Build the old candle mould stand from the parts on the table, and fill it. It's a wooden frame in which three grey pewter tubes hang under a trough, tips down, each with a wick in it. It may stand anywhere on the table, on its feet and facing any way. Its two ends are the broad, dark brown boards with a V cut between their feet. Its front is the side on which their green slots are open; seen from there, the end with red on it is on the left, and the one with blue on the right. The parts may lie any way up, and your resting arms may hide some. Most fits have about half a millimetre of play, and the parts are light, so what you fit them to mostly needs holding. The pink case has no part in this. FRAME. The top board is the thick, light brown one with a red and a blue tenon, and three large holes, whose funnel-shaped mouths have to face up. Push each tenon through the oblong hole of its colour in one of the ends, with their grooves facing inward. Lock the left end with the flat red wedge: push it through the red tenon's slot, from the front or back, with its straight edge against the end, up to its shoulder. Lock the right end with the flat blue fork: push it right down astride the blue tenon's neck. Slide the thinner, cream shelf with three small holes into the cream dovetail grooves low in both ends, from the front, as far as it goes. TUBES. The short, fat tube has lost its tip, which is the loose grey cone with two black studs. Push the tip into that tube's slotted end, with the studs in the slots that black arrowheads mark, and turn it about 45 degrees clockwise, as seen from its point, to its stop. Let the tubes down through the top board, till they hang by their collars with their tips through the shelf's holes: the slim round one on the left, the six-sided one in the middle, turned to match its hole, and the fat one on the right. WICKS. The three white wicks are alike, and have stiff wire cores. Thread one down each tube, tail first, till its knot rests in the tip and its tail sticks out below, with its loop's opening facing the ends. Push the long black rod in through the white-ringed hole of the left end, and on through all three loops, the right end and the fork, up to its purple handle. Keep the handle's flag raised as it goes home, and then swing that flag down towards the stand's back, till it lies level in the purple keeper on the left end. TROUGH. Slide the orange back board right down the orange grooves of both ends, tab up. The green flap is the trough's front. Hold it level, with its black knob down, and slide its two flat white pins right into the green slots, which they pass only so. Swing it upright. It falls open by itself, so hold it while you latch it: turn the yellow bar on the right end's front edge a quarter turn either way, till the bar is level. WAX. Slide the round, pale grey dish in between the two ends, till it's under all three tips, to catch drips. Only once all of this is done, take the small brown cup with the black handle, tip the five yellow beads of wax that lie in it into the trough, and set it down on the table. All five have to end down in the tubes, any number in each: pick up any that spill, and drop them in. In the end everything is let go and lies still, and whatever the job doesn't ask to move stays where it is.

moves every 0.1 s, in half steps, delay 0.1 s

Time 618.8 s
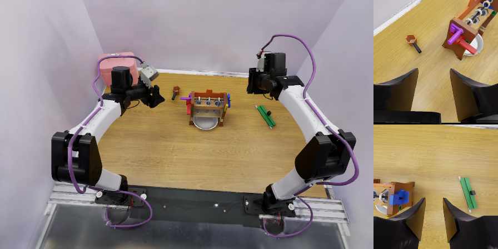C557 R572658399495565576600501505033 L469662393571539559564500423058

R552522492512468501500
R548526492514468501500
R548526494514470501500
R546530493514470501500
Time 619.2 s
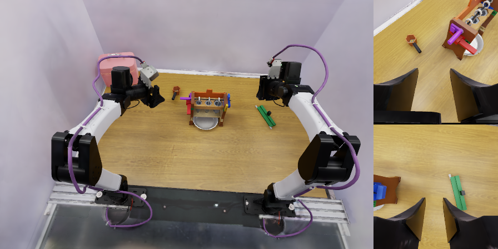C557 R584665398491565576599501511033 L469662393571539559564500423058

R545530491516470503500
R543534491516470503500
R541538487516472503500
R539540485516472503500
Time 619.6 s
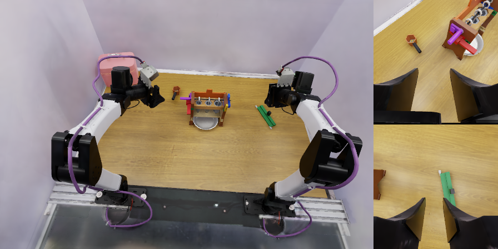C557 R596674396486563577599501517033 L469662393571539559564500423058

R539546483516472503500
R519532491514474503500
R519536487514474503500
R517536483516474505500
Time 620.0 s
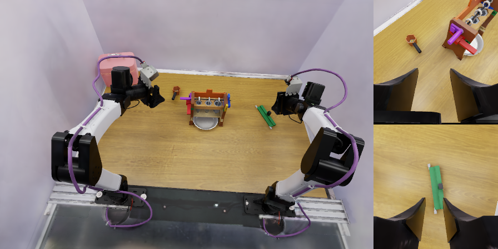C557 R605680393483560578598501520033 L469662393571539559564500423058

R520542474514476505500
R522540476512478505500
R501534492512478503500
R486528507512478503500
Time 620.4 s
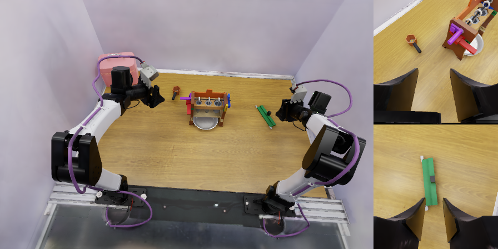C557 R612687389480557580597500524033 L469662393571539559564500423058

R479526512512480505500
R479524510510484505500
R480520507508484505500
R480516505508486505500
